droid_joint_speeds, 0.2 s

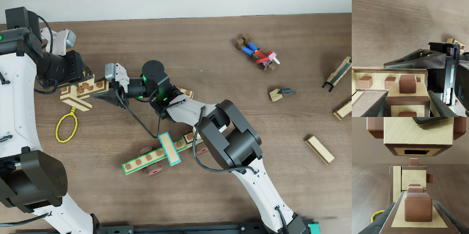R joints 38 143 96 48 -53 0, 398 243 146, -2 100 0, 100 2 -1, 31. L joints 10 109 111 -81 25 3, 400 255 223, 25 -38 -89, 5 -91 40, 31. Camera 29 31 896, 35 -1 -94, -3 -100 0

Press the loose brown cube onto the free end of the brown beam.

[0.00, 0.00, -0.01, 0.01, 0.00, 0.00, 1.00, 0.00, 0.01, 0.01, -0.01, 0.00, -0.01, 1.00]
